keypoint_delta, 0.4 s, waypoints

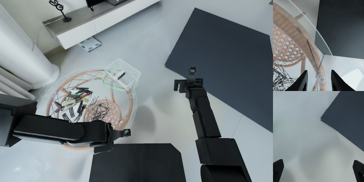R 296 526 384, 9 54 83, 99 -14 -2, 99. L -117 543 64, 1 100 0, 16 0 -99, 32. Base. Camera 582, 2 86 51, 100 -2 0

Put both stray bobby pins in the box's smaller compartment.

R500500500500500500500500500 L502530502498499496497499504 B500500500
